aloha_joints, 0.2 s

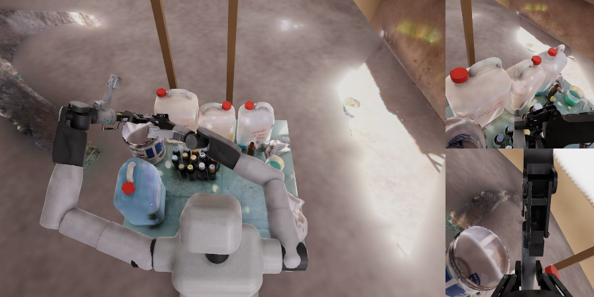R joints 79 -2 -70 -71 20 30 11, 553 292 432, 59 77 -22, 63 -27 73, 19. L joints -124 68 103 -74 -72 60 -56, 530 325 470, 50 -58 -64, -60 -77 22, 44. Camera -166 -13 1310, 55 0 -84, 2 -100 1
[-2.167, 1.187, 1.801, -1.289, -1.257, 1.041, -0.969, 0.62, 1.378, -0.036, -1.215, -1.242, 0.347, 0.529, 0.195, 0.27]

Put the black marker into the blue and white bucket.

[-2.167, 1.187, 1.801, -1.289, -1.257, 1.041, -0.969, 0.63, 1.391, -0.029, -1.232, -1.244, 0.361, 0.526, 0.185, 0.00]
